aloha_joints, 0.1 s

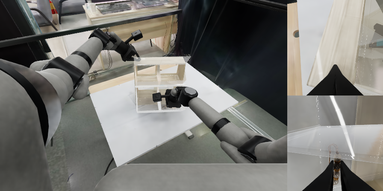R joints -13 15 -29 -89 -62 23 -70, 579 -81 40, 24 14 -96, 97 5 25, 10. L joints -51 13 -21 -49 -3 13 -70, 698 84 263, 22 -69 -69, -96 -27 -3, 0. Torso joints 615. Base. Camera 63 60 655, 69 0 -72, 0 -100 0
[-0.890, 0.220, -0.375, -0.858, -0.044, 0.234, -1.228, 0.00, -0.219, 0.258, -0.498, -1.559, -1.080, 0.394, -1.214, 0.11, 0.615, 0.000, 0.000, 0.000]

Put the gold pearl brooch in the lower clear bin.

[-0.884, 0.222, -0.384, -0.853, -0.045, 0.249, -1.230, 0.00, -0.226, 0.239, -0.491, -1.514, -1.080, 0.379, -1.207, 0.05, 0.615, 0.000, 0.000, 0.000]
